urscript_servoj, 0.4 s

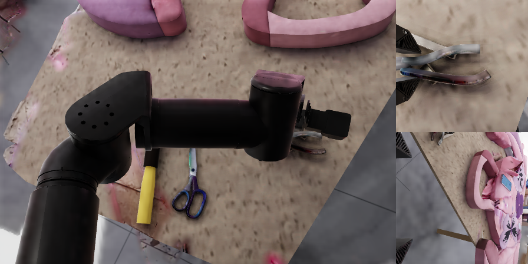R joints 26 -23 -73 -151 -5 72 88, 267 -448 316, 75 29 -59, 36 -93 0, 103. L joints 97 169 73 -91 28 66 -39, 443 -3 22, 11 1 -99, -97 21 -10, 34. Camera 149 0 858, 34 22 -92, 7 -98 -21
servoj([0.4489, -0.4036, -1.2742, -2.6296, -0.0940, 1.2487, 1.5291]) # right
rq_move(0) # right
servoj([1.6961, 2.9532, 1.2824, -1.5847, 0.4878, 1.1553, -0.6859]) # left
rq_move(170) # left

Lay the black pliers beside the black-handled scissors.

servoj([1.6725, 2.9411, 1.2900, -1.6169, 0.4977, 1.1738, -0.6962]) # left
rq_move(255) # left
